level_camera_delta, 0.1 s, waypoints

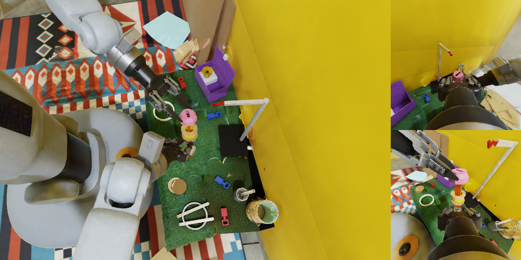R -23 698 216, 42 74 52, 86 -15 -48, 28. L -31 575 261, 70 46 -55, -51 -21 -83, 47. Camera 848, 0 94 35, 100 0 0

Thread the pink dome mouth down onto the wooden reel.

R500500499500500500487 L502512500500500500489
